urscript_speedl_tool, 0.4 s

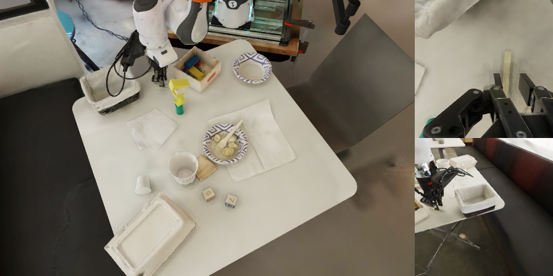R -168 858 680, 0 100 0, 17 0 99, 28. Camera 890, 0 89 45, 100 0 0

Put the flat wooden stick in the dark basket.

speedl(in_tool([0.000, 0.000, 0.025, 0.00, 0.00, 0.00]), a=5)
rq_move(173)
